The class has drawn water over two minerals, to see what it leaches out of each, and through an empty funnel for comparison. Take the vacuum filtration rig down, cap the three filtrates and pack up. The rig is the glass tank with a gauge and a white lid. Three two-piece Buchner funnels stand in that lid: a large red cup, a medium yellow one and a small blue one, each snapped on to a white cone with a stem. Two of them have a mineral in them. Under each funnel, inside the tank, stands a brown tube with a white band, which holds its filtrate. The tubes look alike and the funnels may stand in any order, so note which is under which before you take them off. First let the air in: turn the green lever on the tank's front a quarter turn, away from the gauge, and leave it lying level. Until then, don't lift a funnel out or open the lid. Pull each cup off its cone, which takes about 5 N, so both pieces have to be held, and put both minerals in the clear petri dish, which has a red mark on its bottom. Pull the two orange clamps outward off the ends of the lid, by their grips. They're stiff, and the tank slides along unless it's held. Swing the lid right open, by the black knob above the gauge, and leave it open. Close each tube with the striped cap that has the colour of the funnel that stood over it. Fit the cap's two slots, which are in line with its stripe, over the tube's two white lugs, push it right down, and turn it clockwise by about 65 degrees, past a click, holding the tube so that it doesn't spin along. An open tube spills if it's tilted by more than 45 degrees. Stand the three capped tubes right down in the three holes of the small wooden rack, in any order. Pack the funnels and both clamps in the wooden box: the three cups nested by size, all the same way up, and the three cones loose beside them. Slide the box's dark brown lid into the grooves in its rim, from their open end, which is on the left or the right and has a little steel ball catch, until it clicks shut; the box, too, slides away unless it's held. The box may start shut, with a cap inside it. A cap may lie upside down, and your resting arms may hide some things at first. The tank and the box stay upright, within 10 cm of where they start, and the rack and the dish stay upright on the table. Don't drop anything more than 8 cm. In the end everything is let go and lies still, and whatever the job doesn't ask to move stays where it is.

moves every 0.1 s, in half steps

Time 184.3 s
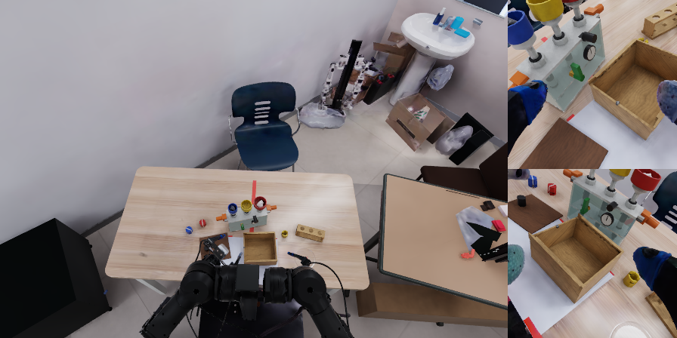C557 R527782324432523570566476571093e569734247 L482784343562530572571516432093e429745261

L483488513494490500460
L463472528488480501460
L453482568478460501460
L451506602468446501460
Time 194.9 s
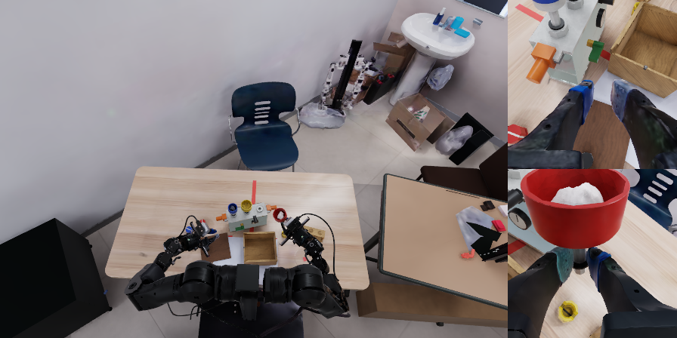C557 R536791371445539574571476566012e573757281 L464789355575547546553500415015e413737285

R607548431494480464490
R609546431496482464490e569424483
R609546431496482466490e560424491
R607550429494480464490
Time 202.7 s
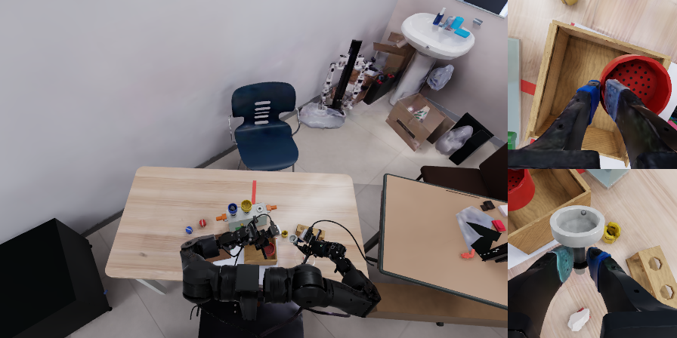C557 R547798349432561541551500586012e590738282 L517802349540591514533500405004e446756324

L502500496
L502500496
L502500496
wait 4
L502510502504500506496
L504520502506500510496
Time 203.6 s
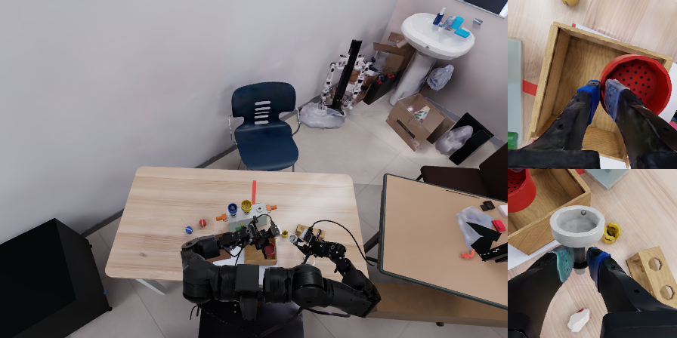C557 R546797349432561541552500586012e590738282 L518802349539591516532502405004e446757324

L504542500504500508496
L500562498
L496574496e514530465
L498574496e518532461
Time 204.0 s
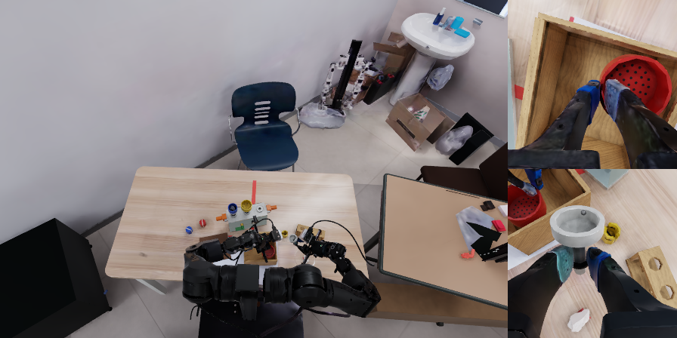C557 R547798349432561541552500586012e590738282 L518812349535592518531506405004e449759321

L500560494
L500546496
L498528500
L498520500
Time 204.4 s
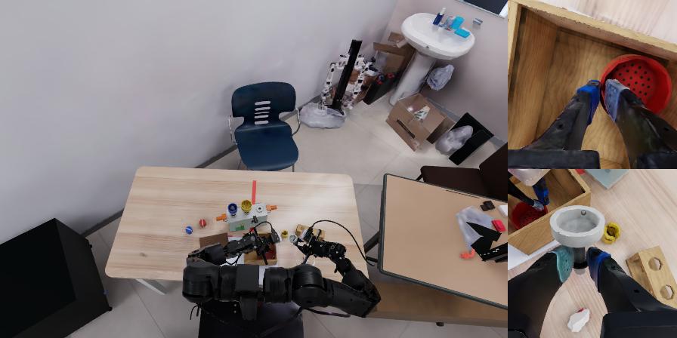C557 R547798349432561541552500586012e590738282 L518821349535592517533505406004e451762318

L500510500e505508488
L502504500e505508488
hold
hold
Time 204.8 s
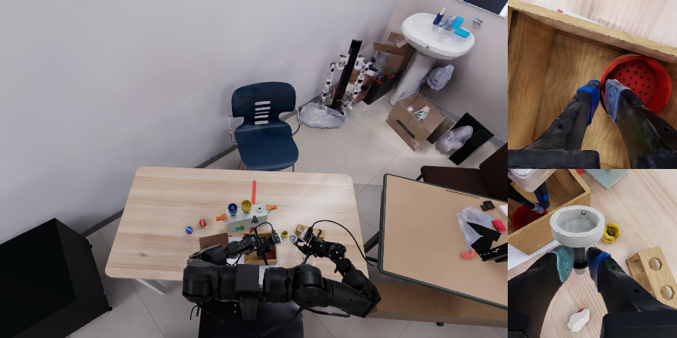C557 R547798349432561541552500586012e590738282 L518822349536592516532505405004e452763316

L496502500
hold
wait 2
L498502500500500500514
L498502500500500500509
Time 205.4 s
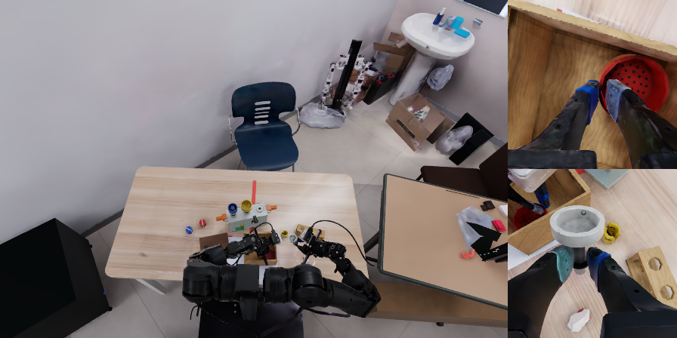C557 R547798349432561541552500586012e590737283 L518822349536592516532504405010e452763316

R498496500500500498490 L498484502500498500506
R496490502500498496490e513474517 L498468502
R475458513501492478490e521454527 L496438502
R457428526504486460490 L492420504502500496500
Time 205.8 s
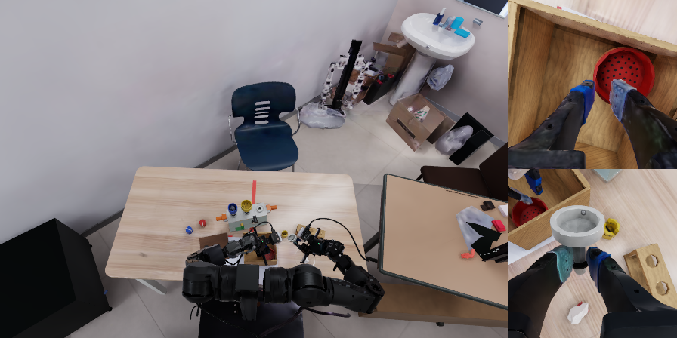C557 R545794350439569538550496586012e591735286 L517815347535593515532503405013e449762315

R423446529510476448490 L459420514509496482500
R409490522511472437490 L423432517515490469500e396478451
R399542515509472440490 L385450515516486465500e370458422
R399568515509474444490 L376456506514488461500
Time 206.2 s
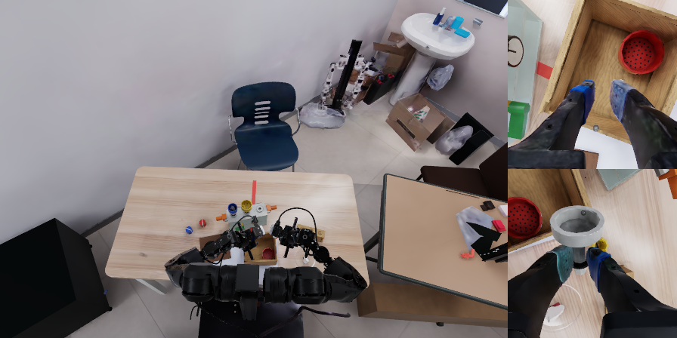C557 R531794354464586535531475592012e585746294 L505803351550583525538505408013e434758309

R415566514506480450490 L368458506514486463500
R425548515504484458490e413548574 L366460508514486465500
R459520516505490476490e454514552 L368462506514486463500
R486504509502496490490 L366462508512486463500
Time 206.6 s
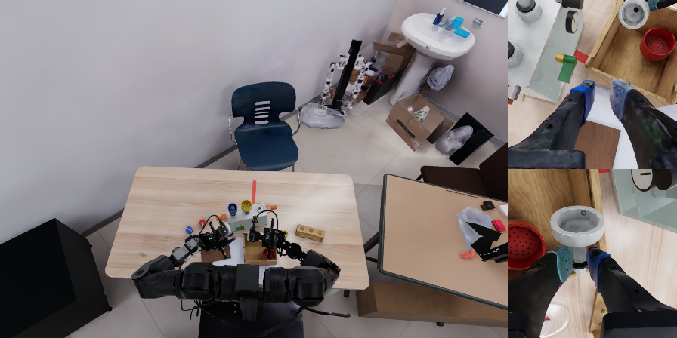C557 R516805356484593534511467594012e569758307 L482793354570560539547503412013e414740295

R504498506 L388476505509488476500
R504498506 L414484504505490482500
R502498504 L460492500502496490500
R500498504e506492510 L480502501
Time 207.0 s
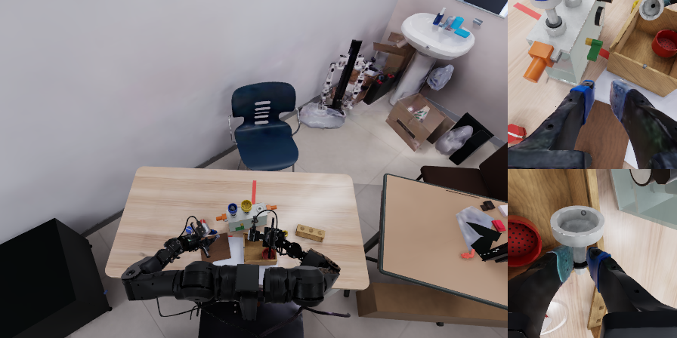C557 R517805357486593535512466593012e569758308 L465789355575548546552500415013e410729292

Re506492510
hold
hold
hold
R502502500
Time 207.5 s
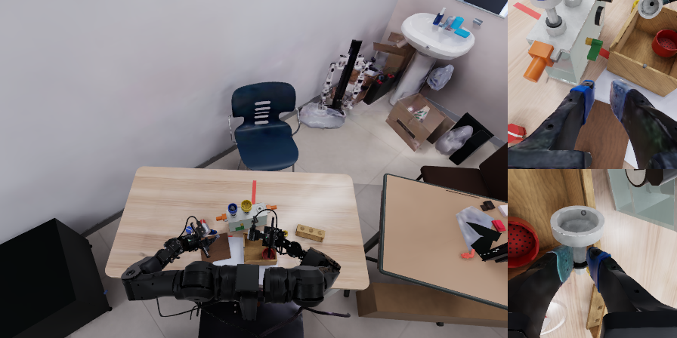C557 R517804357487593535512466593012e569757309 L465789355575548546552500415013e410729292

R502506498
R500514496
R500522496
R500540494
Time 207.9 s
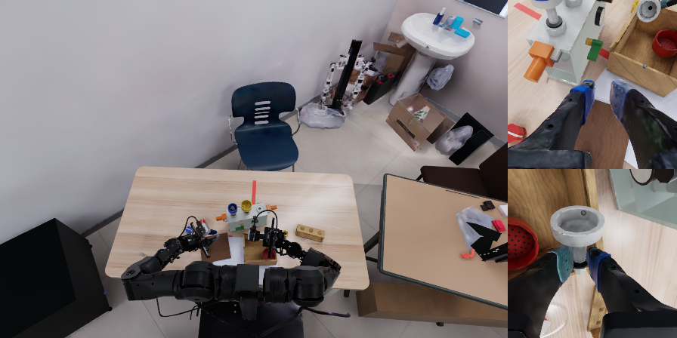C557 R518807357487592536512465593012e569757308 L465789355575548546552500415013e410729292

R498550496
R500556494
R496556494
R498548494
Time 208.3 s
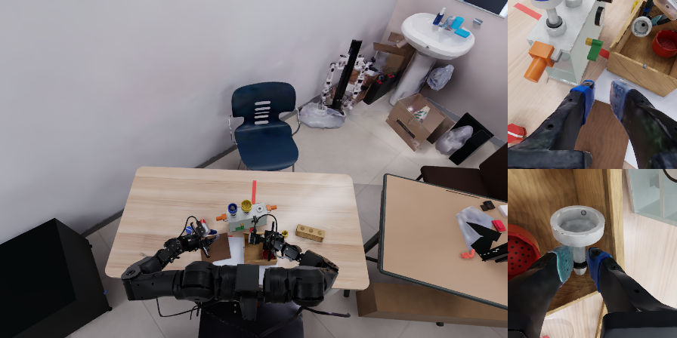C557 R518816357487592536512465593012e568758307 L465789355575548546552500415013e410729292

R496538494
R496524498
R496516496
R496506498
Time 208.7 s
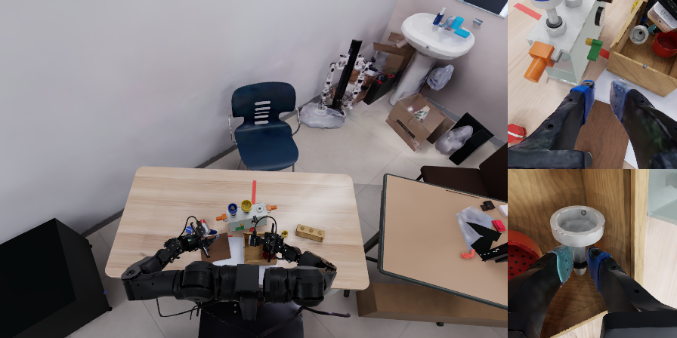C557 R518822357488593535512466593012e566759307 L465789355575548546552500415013e410729292

R494502498
R494502498
R494500498
R496500498
R496500498
hold
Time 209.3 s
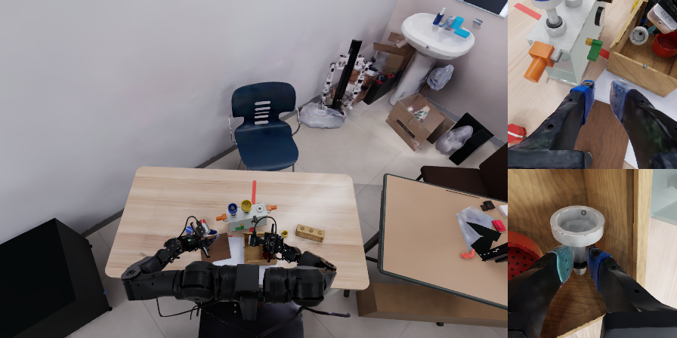C557 R518822357488593535512466593012e566759307 L465789355575548546552500415013e410729292

hold
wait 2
R500500500500498500514
R500500500500498500511
R500500500500500500508
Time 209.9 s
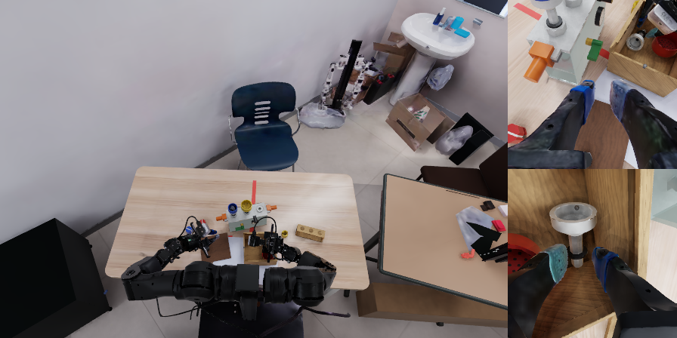C557 R518822357487593535512466593022e566759307 L465789355575548546552500415013e410729292

hold
hold
hold
R502484502
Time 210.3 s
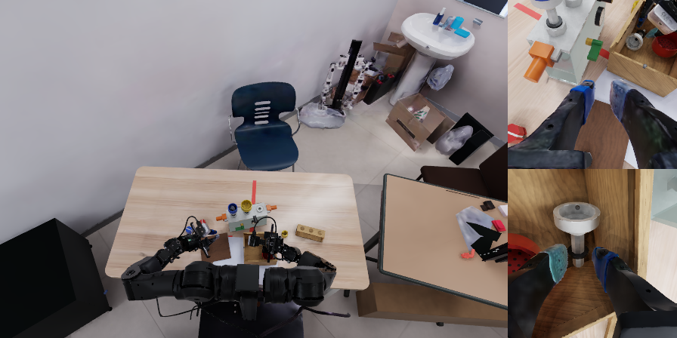C557 R518822357487593535512466593022e566759307 L465789355575548546552500415013e410729292

R504468502
R500440504
R500420508504502502500
R485416515513512523500
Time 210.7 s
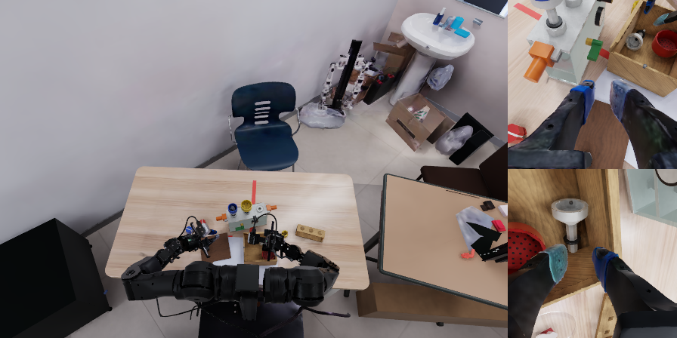C557 R517811356485592536514466593022e569758306 L465789355575548546552500415013e410729292

R475428513516520541500
R471442513518528553500
R465450518521530561500
R465458526521532561500
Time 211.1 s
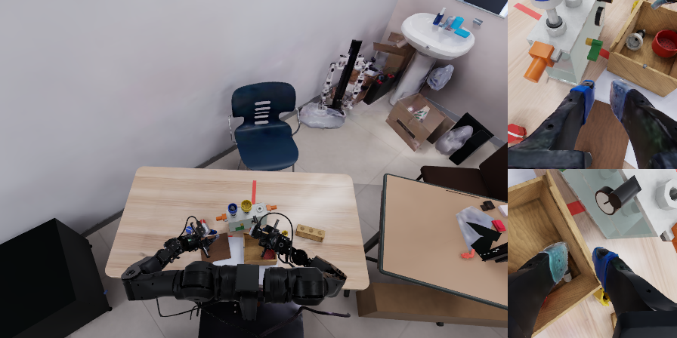C557 R510799360461575553544465583022e572758300 L465789355575548546552500415013e410729292

R469466529521532559500
R470472537521534561500
R472478539519534561500e458530458
R472486547519534561500e442536467
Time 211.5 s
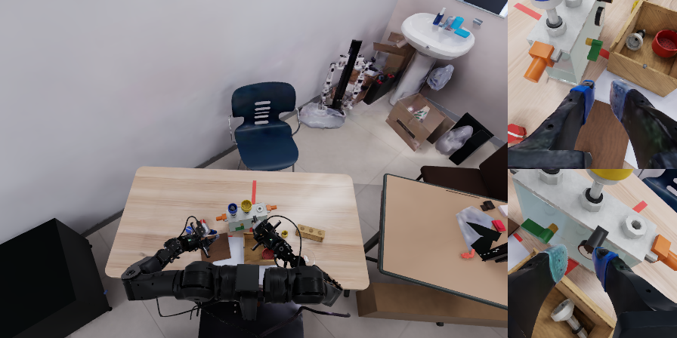C557 R503792368448544573573480565022e568762292 L465789355575548546552500415013e410729292

R474492553519534561500
R482502545512526546500
R490506537507520532500
R499502522505512518500
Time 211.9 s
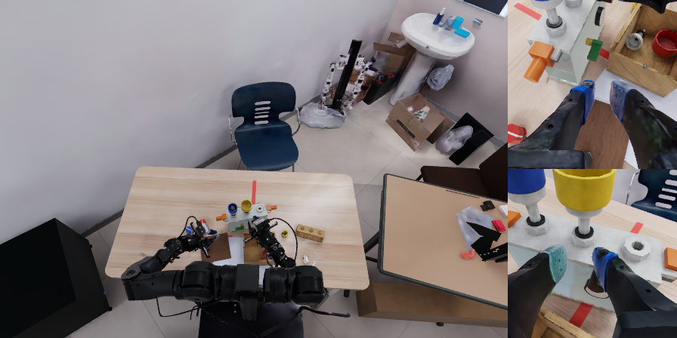C557 R498792375450522584586499552022e558766291 L465789355575548546552500415013e410729292

R502500510502506506500
R504498506
R504500504
R504500504
R504498504
R504498504
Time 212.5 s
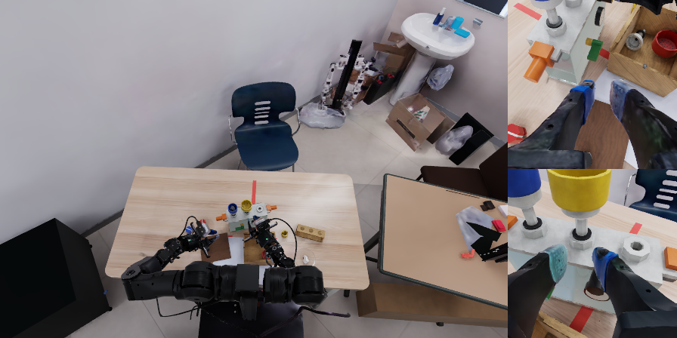C557 R498792376451521585586500550022e556767291 L465789355575548546552500415013e410729292

R502498504
hold
hold
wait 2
R494502508
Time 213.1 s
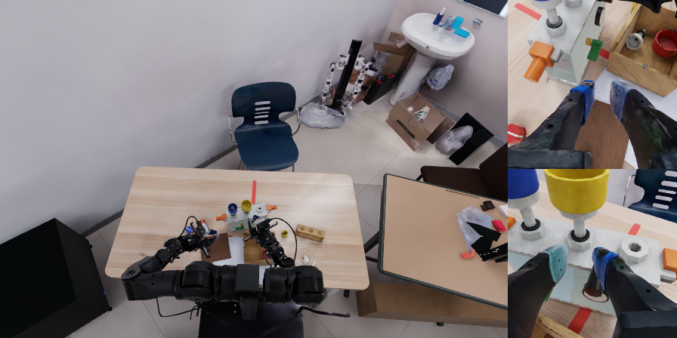C557 R499792376451521585587500550022e556767292 L465789355575548546552500415013e410729292

R487502517
R477504531
R472510539
R477510533
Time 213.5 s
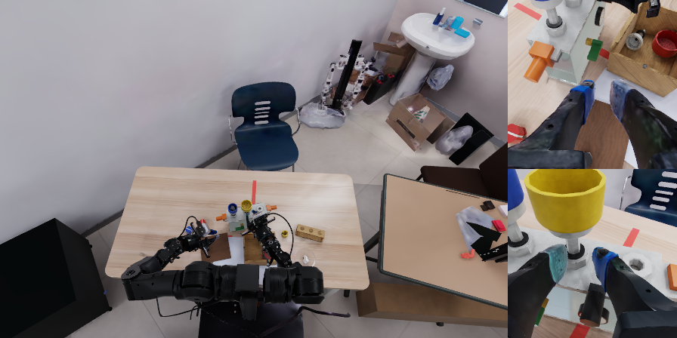C557 R496793383453520586588500548022e552767296 L465789355575548546552500415013e410729292

R483508521
R488506507
R494502500
R496500496
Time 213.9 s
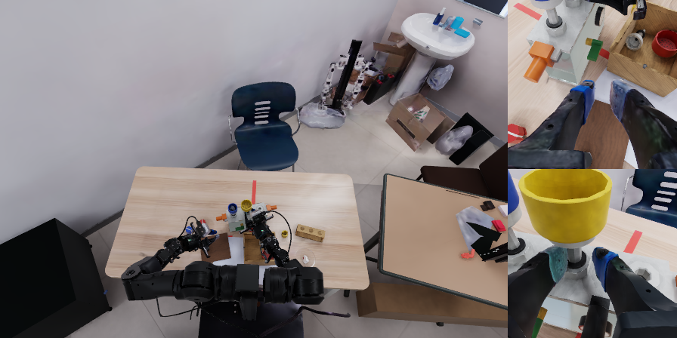C557 R495793385453520586588500548022e550768299 L465789355575548546552500415013e410729292

R496500496
R496502496500496500479
R496502496500496500479
R500500500500500500489
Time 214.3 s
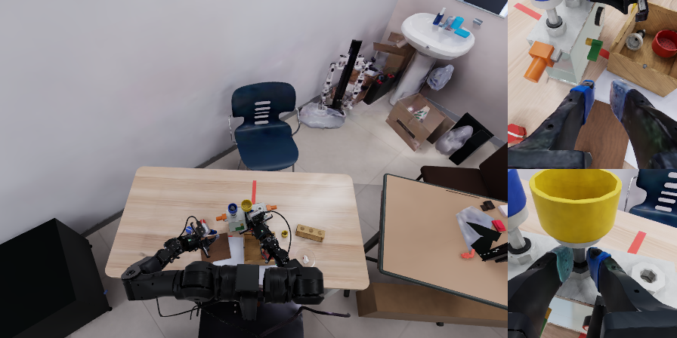C557 R494793385451520585587501550012e550767299 L465789355575548546552500415013e410729292

R500500500500500500489
R498500500500500500489
R498498500
R500496500
R502490500
R502480500
R502474500
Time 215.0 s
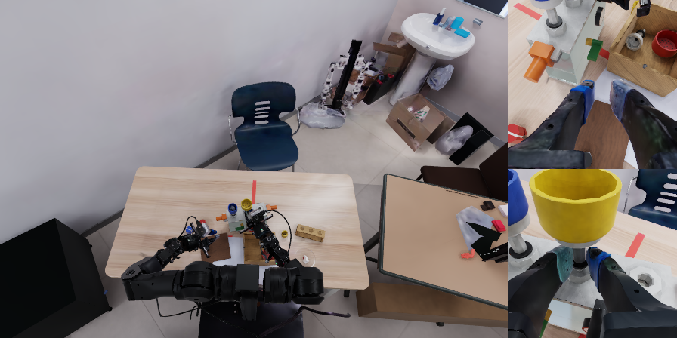C557 R494791385451521585587500550012e551767299 L465789355575548546552500415013e410729292

R502474500
R502466502
R502460500
R504454498500500498490
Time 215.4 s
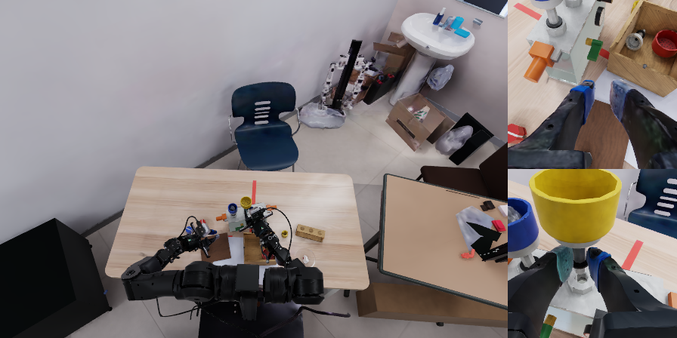C557 R493785385451521584586500551012e553767298 L465789355575548546552500415013e410729292

R506452498
R522482463501488480490 L518492499500504498500
R539512430500474460490 L536486498500508496500
R556540403495464442490 L578466497500520492500
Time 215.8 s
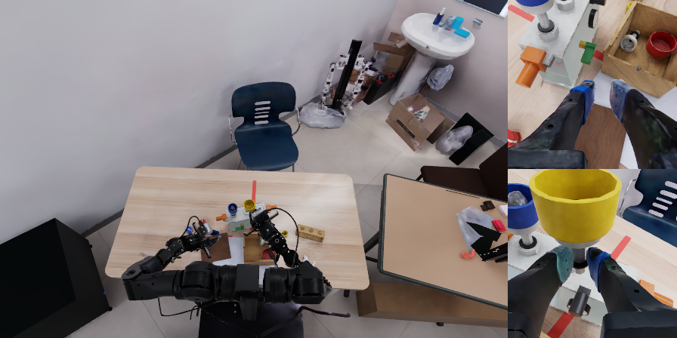C557 R500783377448531579579483559012e563763295 L469788353577548542549498413013e411731293

R553538390495460440490 L612448499499530486500e513538529
R559536389497460438490 L634440500501532484500e522552539
R559540385497458438490 L636446500501530488500
R546530412498468452490 L614456499503522488500
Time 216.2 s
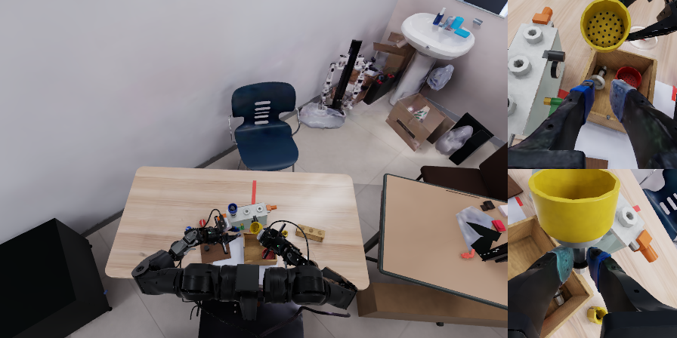C557 R512791357448555565548456576012e580752290 L492780353587542526532494405013e415740299

R531522435496478466490 L588466500504516490500
R511508467499490484490 L544484500502508496500
R503504486498496494490 L520488501
R498502496 L504496504
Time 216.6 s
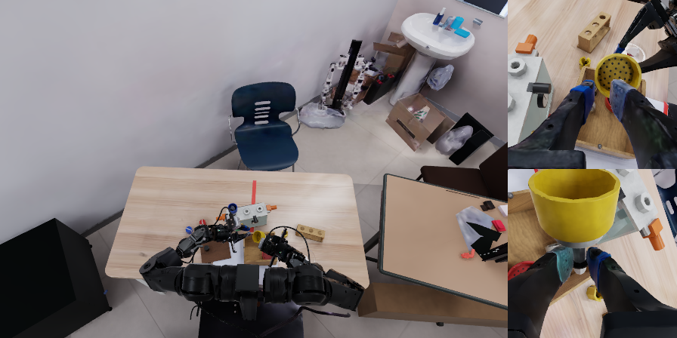C557 R515792351450561561538452579012e584748288 L500777353589539522526494404013e418744302

R498500496 L502496502
L502498502
L502498502
hold
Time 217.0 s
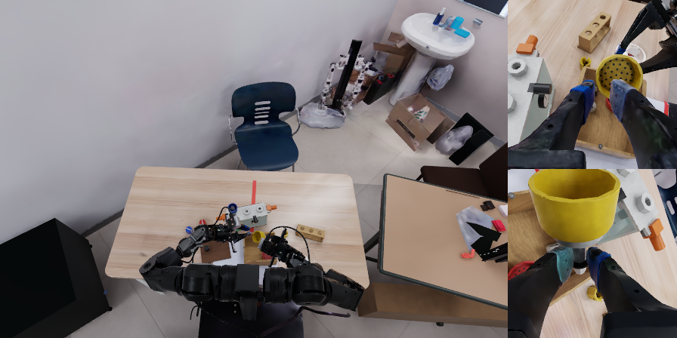C557 R515792351450562561537452580012e584748288 L500777353589540522526494404013e418745303

hold
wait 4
L506508504498500498500
L512516505496502498500
L524528507
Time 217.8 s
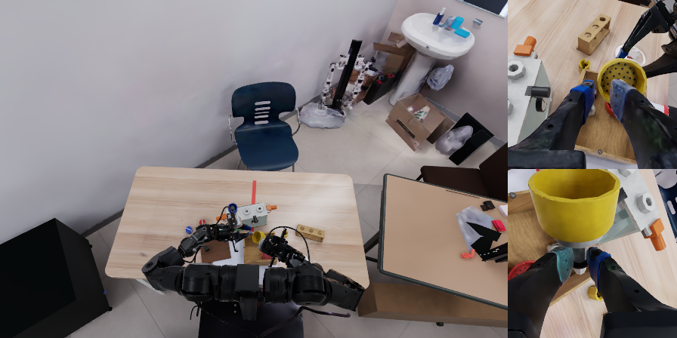C557 R515792351450562560537453580012e584748288 L502778354590538521526492404013e420747304

L530536509498502498500
L526530505
L516520503e507502518
L508506502e497490518
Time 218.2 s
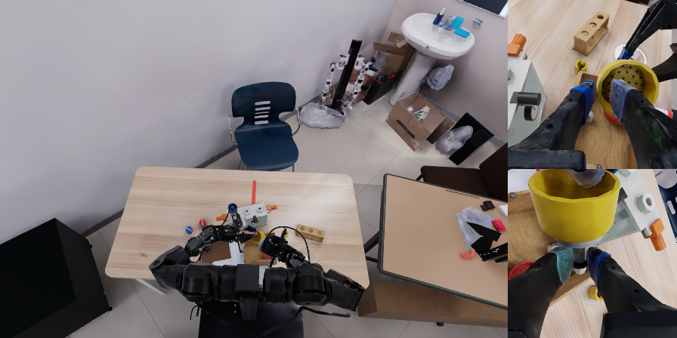C557 R515792351450562560537453580012e584748288 L507783354590538519524491403013e423750306

hold
L494500504500498500487
L494502504500498500487
R502502502 L492500502500500500495
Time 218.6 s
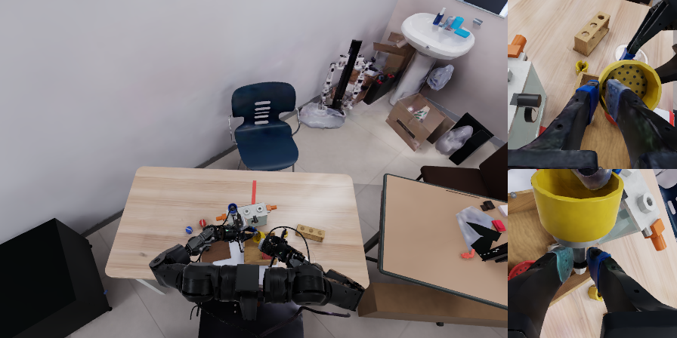C557 R515792350450562560537453580012e584748288 L507783355590538520525491404006e423749308

R502502502 L492498500500500500495
R508508504 L488490501500498500495e484478507
R516516503 L482484499e480470505
R536522504496502502490 L480484497500500508495
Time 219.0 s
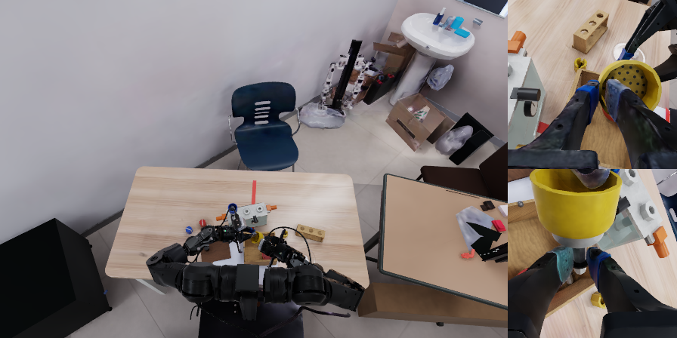C557 R514793350445560558537455581012e585747288 L505782354590539519525489404005e421746308

R558530503490506502490 L482486497499500514495
R592522504475510515490 L506516492496498538495
R612512497461510532490 L531540485493498558495
R636510504459512530490 L565558473489502565495
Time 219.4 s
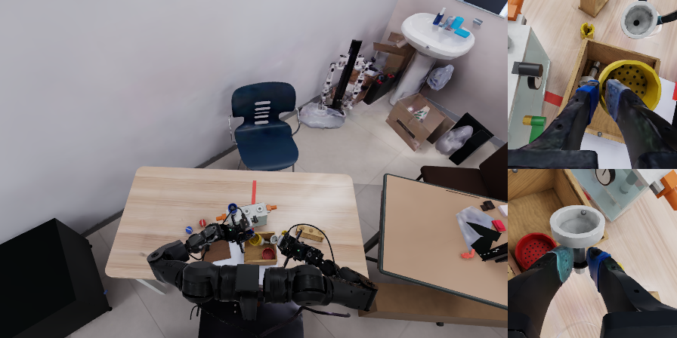C557 R531796349438562548546479586012e591737287 L505789353572567520532494405005e424746313

R634510504459512532490 L583570470487502565495
R592506506473510519490 L577572475491502556495
R557504511488508507490 L563572481492502548495
R516496507 L536566490495500528495e578538504
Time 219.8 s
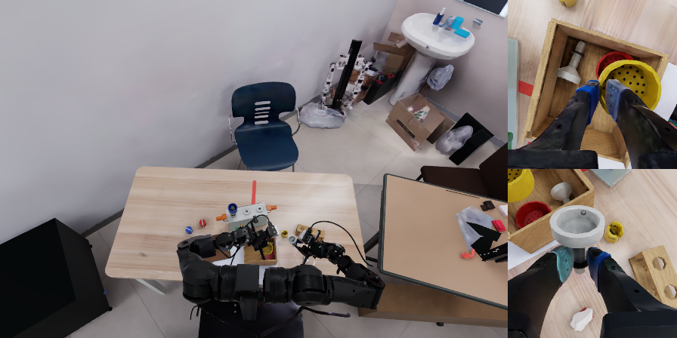C557 R546798348433562540551500586012e593730288 L517803348542590514532500405005e443755324

R508500506 L518560497498502508495e541536476
R502500504 L502552494
L500542490
R500498504 L506518494
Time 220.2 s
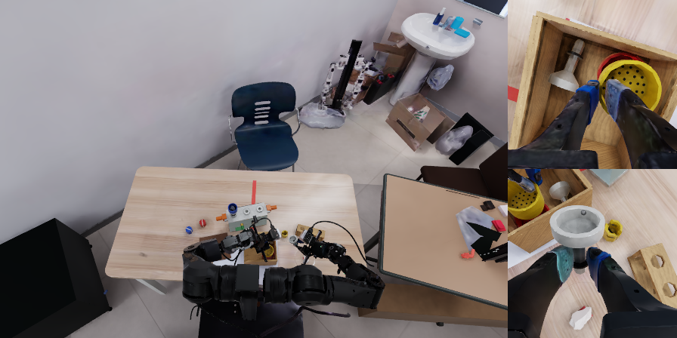C557 R547798348433562540552501586012e593730288 L518812349540591514532500405005e447759321

L506506494
L506502496
L506500494
L504500496
L504500496
L504500496e506508492
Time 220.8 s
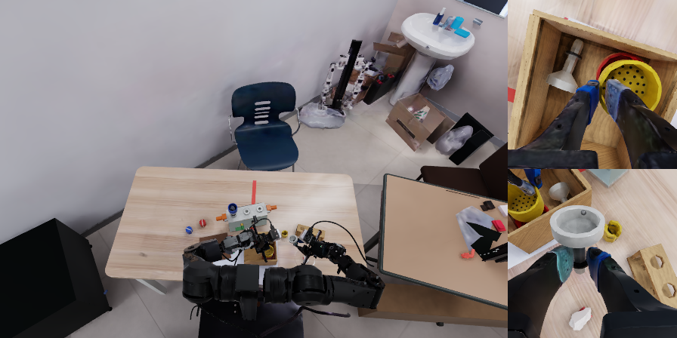C557 R547798349432562541552501585012e593730288 L518812348540591514532500405005e448759321

L504500498e506506492
hold
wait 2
L498502500
L496506502502498498495
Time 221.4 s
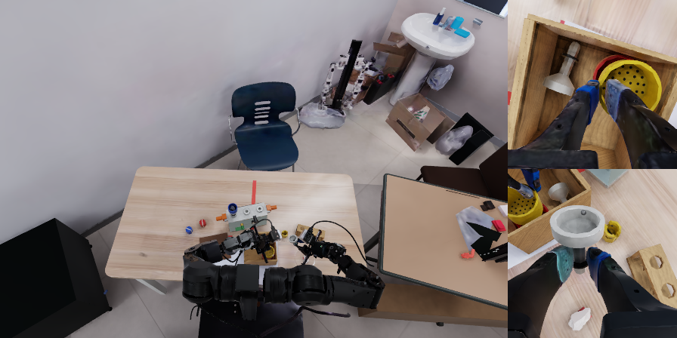C557 R547798349433561541552500585012e593730288 L519812348540590513532500405005e448760320

L496508500504498496495
L496510500504500494495
L494512500
L496512498e503510484
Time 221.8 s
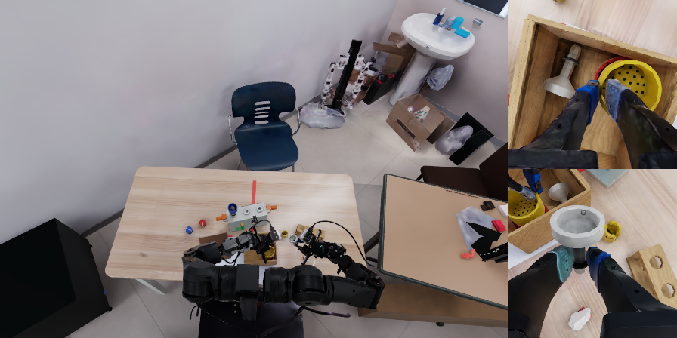C557 R547798349433561541552500585012e593730288 L519813348543589515531501405005e447761318

L498518498e507512482
L500522498
L502524496
L502524500
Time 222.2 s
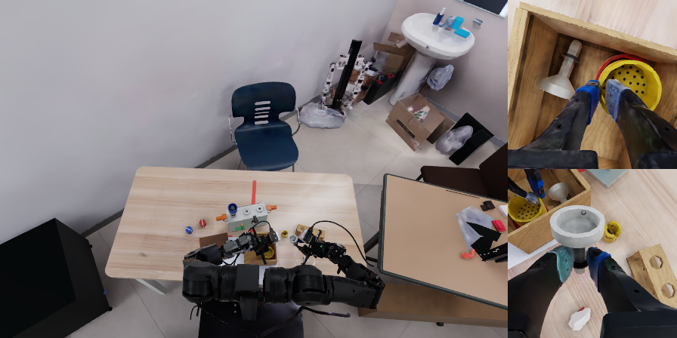C557 R547798349433561541552500585012e593730288 L518817348543589516532501405005e448762316

L502522498
L500516498
L500510496
L502504496e506506492
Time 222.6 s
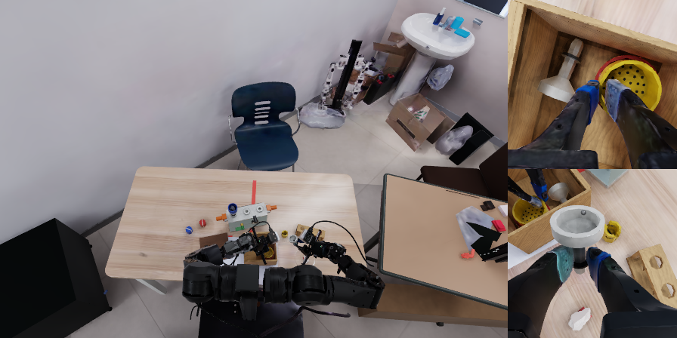C557 R547798349433561541552500585012e593730288 L518820349543589516532501405005e449762316

L502502496
L502502496
hold
hold
L500502500498500500514
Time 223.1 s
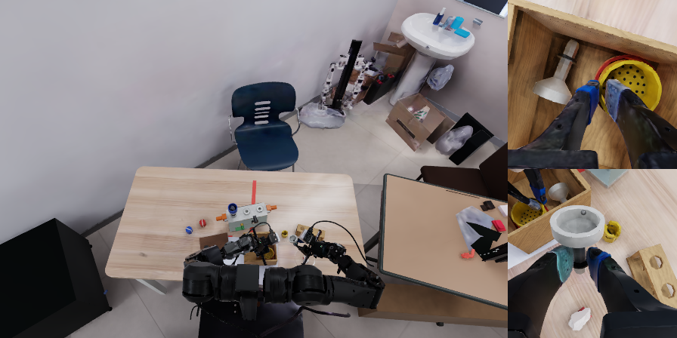C557 R547798349433561541552500585012e593730288 L518820348543589515532501405006e449763315

L500500500498500500508
R500502496500500498490 L500486500500500500505
R498502494500498494490 L498470500
R471510481503486474490 L492444502502498496500
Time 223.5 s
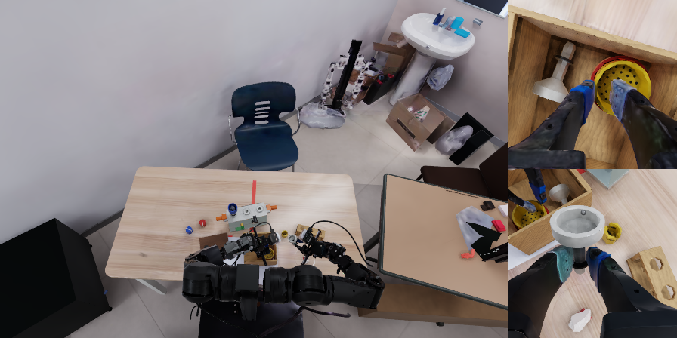C557 R546798349435564540551497586012e593732288 L519816347544589514531500405013e447762315

R447516468506476456490 L478428507502496496500
R403512484508470452490 L443430513509492484500
R380512507508470450490 L411438520515490473500
R365504532510472456490 L377456516515486471500
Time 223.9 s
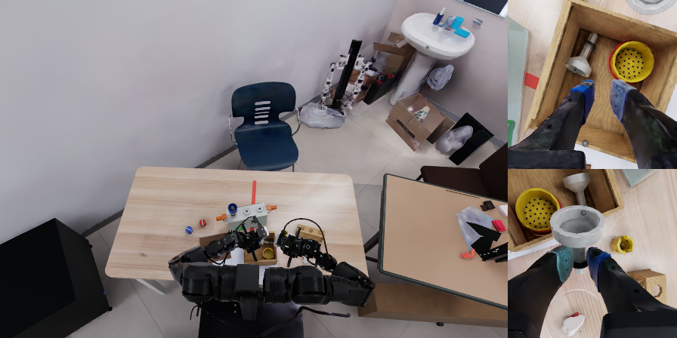C557 R533802347454582534533480592012e589740291 L510805350552583521536501407013e436759311

R370504540510472458490 L372460510515486469500e386432417
R374508540510472458490 L368460510515486469500
R380512537508474456490 L368464510513484469500
R415510522506480466490 L368464510513486471500
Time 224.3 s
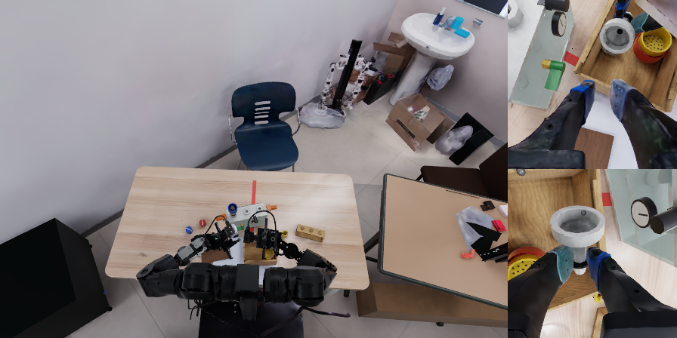C557 R505804356475591533506467594012e565759309 L484794353570561537545501411013e416742296

R448506512505486478490 L366466510513486473500
R488508505501494486490e484490535 L390476509509488480500
R498504500500498494490e501484528 L416486506505490486500
L458492502502494492500
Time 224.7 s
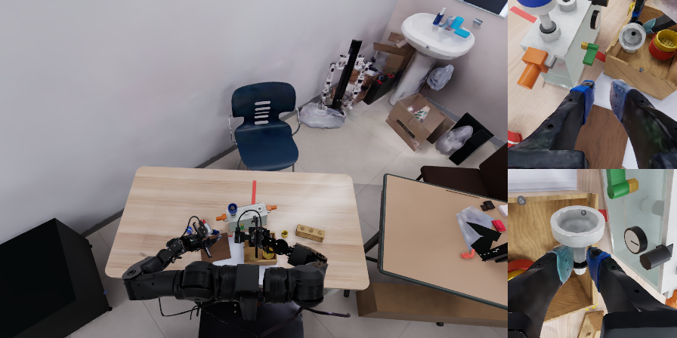C557 R501804357481592534499466594012e559759315 L467789354576547545551500414013e410730292

R504504498 L480498501
R502504496 L496498500
R502504498 L498496502
R502502498 L498498502
